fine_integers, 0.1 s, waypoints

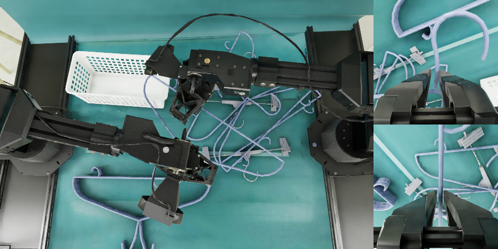R 73 -12 185, 0 -1 -100, 82 -58 1, 3. L -86 22 188, 1 1 -100, 37 93 1, 4. Camera -144 5 799, 26 1 -97, 0 -100 -1
7318,-1187,18498,27797,14423,-114,286,-8641,2215,18840,5908,30742,132,376

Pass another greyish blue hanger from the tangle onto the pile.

7317,-1188,18471,27871,14388,-101,1708,-8701,2259,18968,5932,30739,101,0
